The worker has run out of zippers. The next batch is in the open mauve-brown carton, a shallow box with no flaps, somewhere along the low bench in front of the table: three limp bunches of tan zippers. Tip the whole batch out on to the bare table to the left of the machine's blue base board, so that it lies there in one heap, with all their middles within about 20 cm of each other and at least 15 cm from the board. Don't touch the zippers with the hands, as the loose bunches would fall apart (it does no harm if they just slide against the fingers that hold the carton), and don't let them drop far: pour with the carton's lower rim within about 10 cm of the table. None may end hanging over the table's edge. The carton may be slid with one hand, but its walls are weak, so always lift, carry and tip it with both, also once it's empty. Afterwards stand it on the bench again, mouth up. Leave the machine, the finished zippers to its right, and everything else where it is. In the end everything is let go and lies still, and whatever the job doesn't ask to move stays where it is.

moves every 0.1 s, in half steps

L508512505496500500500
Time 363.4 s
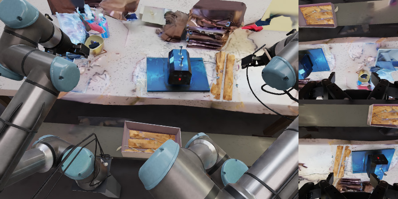C557 R606633375502588547400498507087 L427631389507587548401501511088

L531550518488502499500
L563608537474504498500
L601678550458506497500
L633750548442508498500
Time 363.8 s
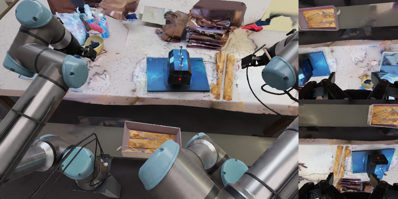C557 R606633375502588547400498507087 L434642393508591540401503512088

L610714534452506498500
L623762513442506500500
L588696502456504501500
L600748477444504502500
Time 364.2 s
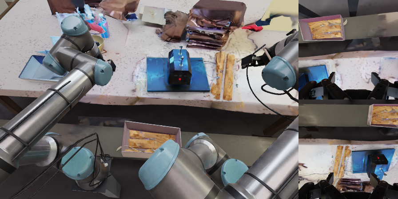C557 R606633375502588547400498507087 L448671396509598518401506514088

L574690475456502503500
L582744444443500506500
L562688448456500505500
L565734412443498508500
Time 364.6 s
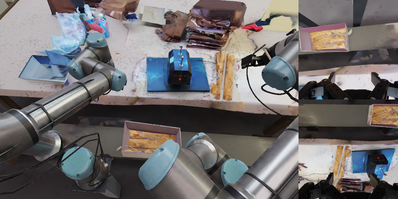C557 R606633375502588547400498507087 L457697391507600497401508513088

L557762374433496513500
L542714391445496512500
L530724360439494516500
L516710343441494518500
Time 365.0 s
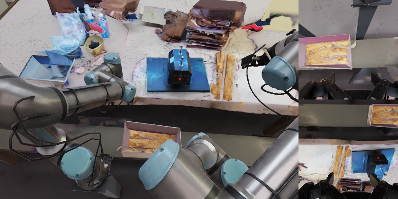C557 R606633375502588547400498507087 L463725377503596473401505510088

L508662370453494515500
L498648363455494515500
L491622375459494515500
L490594395467494512500
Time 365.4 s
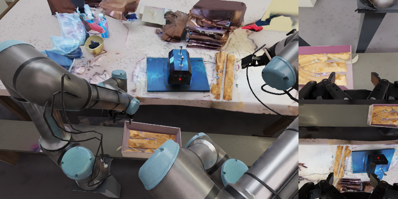C557 R606633375502588547400498507087 L463744361498589454400501506088

L491564425477496508500
L493538453486498505500
L496520476492500503500
L499510488
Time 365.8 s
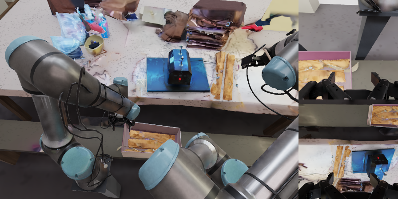C557 R606633375502588547400498507087 L462749354496585448400498505088

L500506494
L500502496
hold
hold
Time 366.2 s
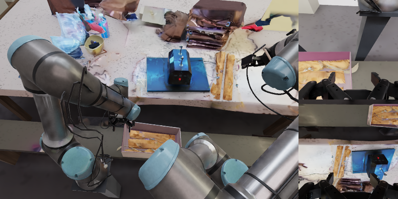C557 R606633375502588547400498507087 L462750353495585447400498505088

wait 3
R500512506498500502500
R495546520491500509500
R485600539479498518500
R466666558466496528500
R437736568449496534500
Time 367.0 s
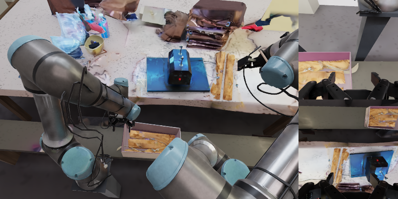C557 R605643379496591541401492507087 L462750353495585447400498506088

R442702556456496529500
R408750547444496528500
R424688528457496519500
R389740514445494518500
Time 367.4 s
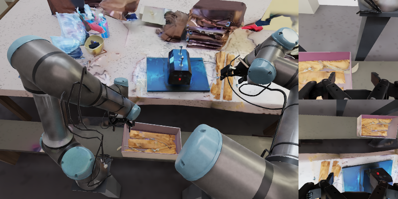C557 R596670386484596521402482508087 L462750353495585447400498506088

R410686503457496513500
R371740479441494510500
R398686474453494507500
R364736440440492502500
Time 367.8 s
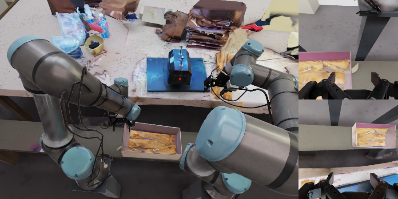C557 R583695385479598500403479510087 L462750354495585447400498506088

R394680446454492501500
R369720406442490494500
R400666420456492495500
R384694381447488488500
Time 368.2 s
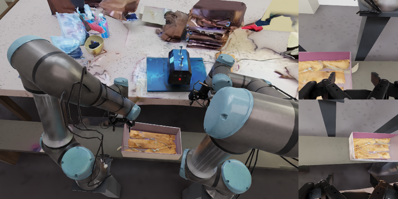C557 R570717378479596481402481511087 L462750354495585447400498505088

R383702349443486482500
R407662371453488483500
R415656353453486479500
R432632359459488479500
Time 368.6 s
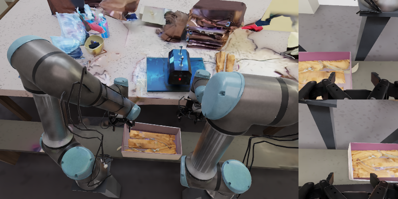C557 R557740361488590458401491509087 L462750354495585447400498505088

R449606380467490482500
R466572411479492486500
R480544444487494491500
R490522469492496495500
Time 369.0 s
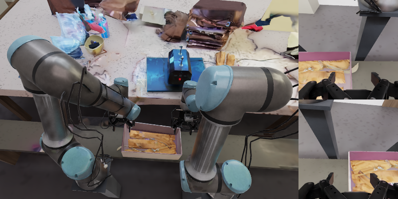C557 R552750349495585448400498506087 L462750354495585447400498505088

R495512486
R497506492
R498504496
hold
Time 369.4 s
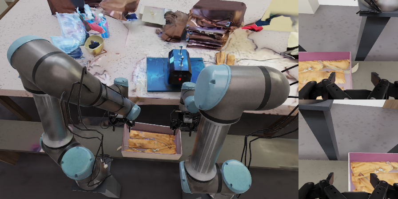C557 R551752348496585447400498505087 L462750354495585447400498505088

hold
hold
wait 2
R502510500496500500474 L500512500498500500474
R502520500492502501474 L502524500494500500474
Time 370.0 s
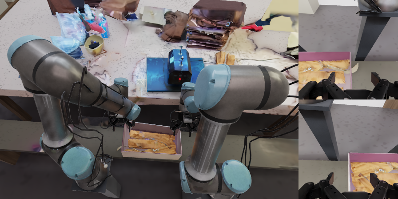C557 R551752348496584446400499505087 L462750353495584447400498506088

R504532500488502501474 L502536500490498501474
R504532500488502501490 L504536500488498499490
R502536500486500501486 L504538500488498501485
R502538500486500501500 L504540500488500499500
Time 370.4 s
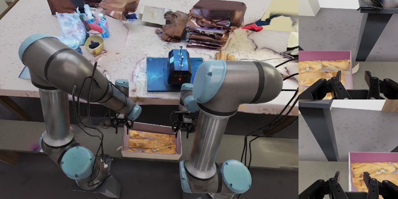C557 R551756348496582442400498505061 L462755353495582443400498505062

R502540500486500501500 L502540500490500499500
R502538500488500501500 L502540500490500499500
R502536500490500501500 L502538500492500499500
R500534500492500501500 L502534500492500501500
